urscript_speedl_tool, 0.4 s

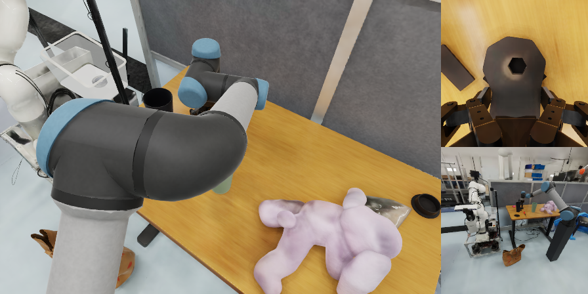R -41 732 667, 0 100 0, 78 0 62, 64. Camera 760, 0 80 60, 100 1 0

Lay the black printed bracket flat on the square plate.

speedl(in_tool([0.000, 0.000, 0.017, 0.00, 0.00, 0.00]), a=5)
rq_move(182)
